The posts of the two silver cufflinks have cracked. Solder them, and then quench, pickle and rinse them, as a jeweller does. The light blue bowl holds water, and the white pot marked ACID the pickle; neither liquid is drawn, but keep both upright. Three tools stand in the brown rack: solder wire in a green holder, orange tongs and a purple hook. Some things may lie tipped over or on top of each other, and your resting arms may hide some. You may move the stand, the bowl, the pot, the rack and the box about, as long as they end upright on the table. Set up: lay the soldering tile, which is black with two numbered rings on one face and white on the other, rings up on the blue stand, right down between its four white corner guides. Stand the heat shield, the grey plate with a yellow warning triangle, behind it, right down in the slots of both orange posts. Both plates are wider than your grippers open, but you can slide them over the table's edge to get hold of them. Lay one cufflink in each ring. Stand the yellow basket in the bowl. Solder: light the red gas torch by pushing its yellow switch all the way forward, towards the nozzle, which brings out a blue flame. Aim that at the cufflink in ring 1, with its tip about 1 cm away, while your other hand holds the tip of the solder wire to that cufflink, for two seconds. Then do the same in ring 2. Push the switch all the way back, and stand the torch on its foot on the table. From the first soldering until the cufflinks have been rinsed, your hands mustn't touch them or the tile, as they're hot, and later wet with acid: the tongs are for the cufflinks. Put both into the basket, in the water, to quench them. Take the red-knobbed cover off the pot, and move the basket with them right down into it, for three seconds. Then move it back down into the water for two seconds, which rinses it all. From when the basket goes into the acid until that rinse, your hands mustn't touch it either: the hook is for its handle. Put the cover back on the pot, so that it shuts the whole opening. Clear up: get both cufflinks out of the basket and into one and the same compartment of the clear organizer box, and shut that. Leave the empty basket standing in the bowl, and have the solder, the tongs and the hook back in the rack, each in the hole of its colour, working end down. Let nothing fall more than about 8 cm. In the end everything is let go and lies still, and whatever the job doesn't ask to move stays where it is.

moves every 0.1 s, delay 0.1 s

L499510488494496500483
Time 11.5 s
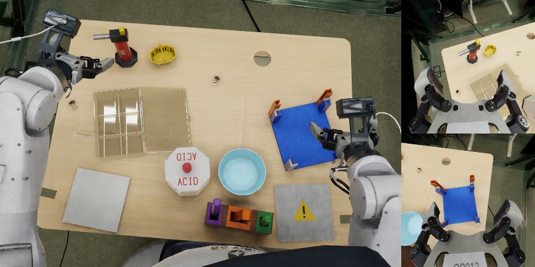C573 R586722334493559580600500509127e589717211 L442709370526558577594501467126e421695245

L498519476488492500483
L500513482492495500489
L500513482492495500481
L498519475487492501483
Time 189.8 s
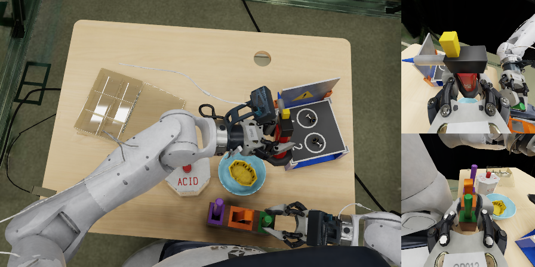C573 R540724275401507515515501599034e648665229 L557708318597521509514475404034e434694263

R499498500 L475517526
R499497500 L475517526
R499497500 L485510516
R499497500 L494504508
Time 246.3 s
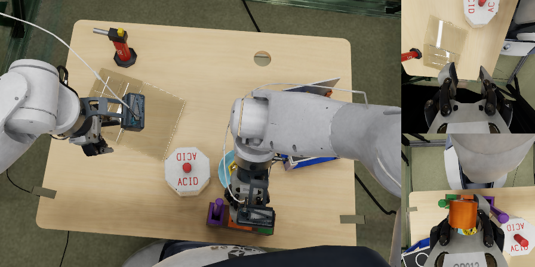C573 R530725273494573432401503511017e577620286 L461703312529596502506500400050e392647252

R501514500
R500511500
R499509500
R500505501
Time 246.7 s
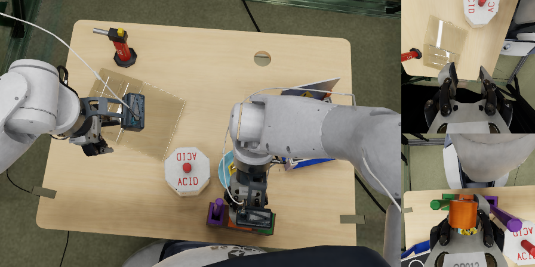C573 R530730272494573432401503511017e575623287 L461703312529596502506500400050e392647252

R500505500
R500506500
R500507500
R500507501
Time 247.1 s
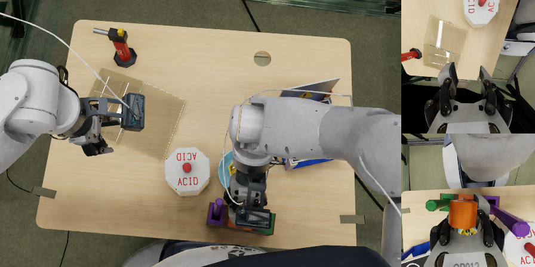C573 R530733272494573431401503511017e574624288 L461703312529596502506500400050e392647252

R500504501
hold
hold
hold
R500501500500500500530 L513507496501500497500
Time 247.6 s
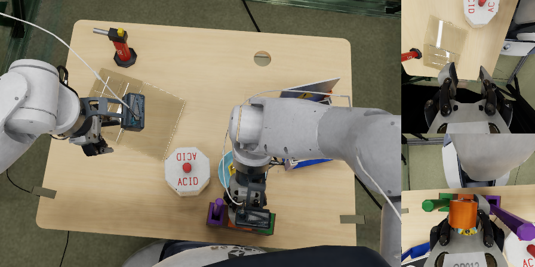C573 R530734272494573431401503512017e574625288 L461703312529596502506500400050e392647252

R500501500500500500530 L526514493501500494500
R500501500500499500522 L528515490499500494500
R500501500501499500506 L528515491499500494500
L530517491500500494500
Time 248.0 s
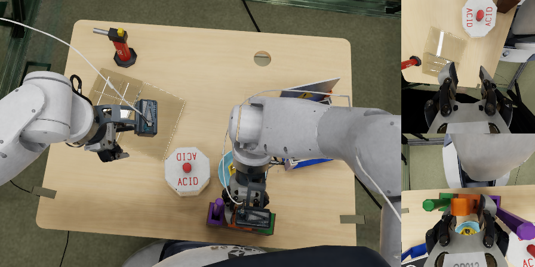C573 R530734273494572431401503511044e574625288 L470707311536593503507501400050e393650252

L528516490500501495500e504508504
L528516489500501494500e504509505
R499500500 L530516491500501494500
L528515490499501495500
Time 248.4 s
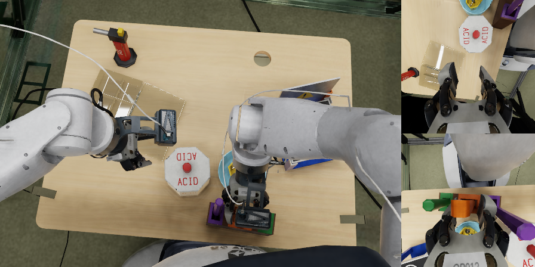C573 R530734273495573431401503511045e574625288 L481714308544590504507501400050e394654254

R503492507 L528515490499500494500
R505486513 L526514491500500494500
R505485516 L523514490499501495500
R504489512 L518510493499500497500
